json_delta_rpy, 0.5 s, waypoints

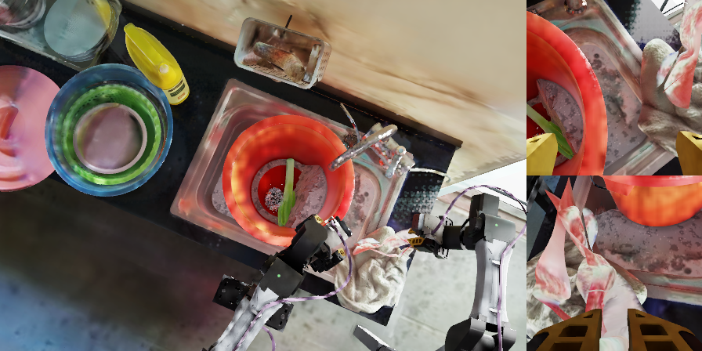R 323 -69 335, -25 69 -68, 97 18 -18, 11. L 237 127 368, 52 -41 -75, -54 -84 8, 74. Camera 141 263 1675, 13 5 -99, 40 -92 0

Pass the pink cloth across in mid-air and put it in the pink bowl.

{"right": {"position": {"x": 0.2, "y": 0.0, "z": 0.4}, "rotation": {"roll": 0.0, "pitch": 0.1, "yaw": 0.1}, "grip": 0.00}, "left": {"position": {"x": -7.7, "y": -70.6, "z": -3.9}, "rotation": {"roll": -7.5, "pitch": -14.4, "yaw": -15.8}, "grip": 1.00}}
